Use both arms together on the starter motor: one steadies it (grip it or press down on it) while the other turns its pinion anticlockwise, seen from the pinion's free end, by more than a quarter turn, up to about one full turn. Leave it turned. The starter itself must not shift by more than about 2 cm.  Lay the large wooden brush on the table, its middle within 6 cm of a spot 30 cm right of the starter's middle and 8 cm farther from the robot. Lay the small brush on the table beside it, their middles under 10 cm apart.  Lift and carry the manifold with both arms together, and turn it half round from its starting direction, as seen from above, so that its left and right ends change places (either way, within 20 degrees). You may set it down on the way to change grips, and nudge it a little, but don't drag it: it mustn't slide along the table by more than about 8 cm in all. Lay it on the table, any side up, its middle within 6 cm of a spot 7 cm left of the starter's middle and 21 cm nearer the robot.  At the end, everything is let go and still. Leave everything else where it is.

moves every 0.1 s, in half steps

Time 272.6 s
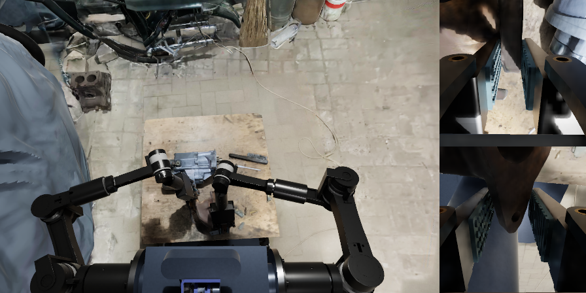C568 R495810274503593464599501511028 L464799316520598506474500597014

R478500482500518497490 L502500501499518502490
R478500482500518500490 L500500503500518500490
R487498487500512500490 L499500502500512500490
R489498488498512499490 L500498500500512500490
R480500486498516499490 L503498500500518500490
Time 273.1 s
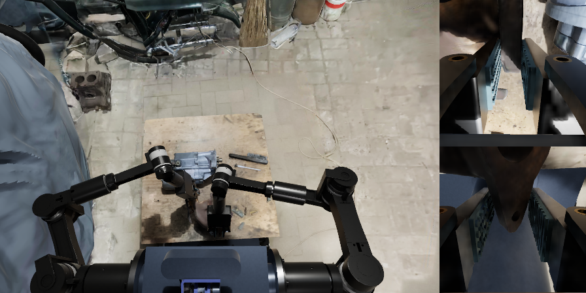C568 R489810271498593464600501497028 L465799316521598502487500599014

R479500485498518499490 L503500500500520500490
R479498485498518499490 L502500501500520500490
R488498490501512498490 L500500500500512500490
R486500491501512498490 L500500500502512501490
R479500488498516499490 L502500501502518501490
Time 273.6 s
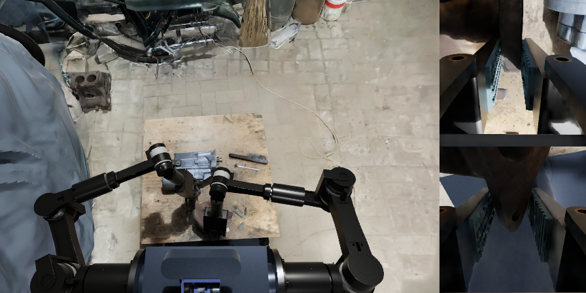C568 R484810268493593465599501484028 L465799316521598500501500600014

R476498485498518499490 L503500500500520500490
R477498487500518500490 L503500500500520500490
R486500491500512500490 L501500498500512500490
R485500493498512499490 L501498498500514500490
R478498492498518499490 L503498500502520501490
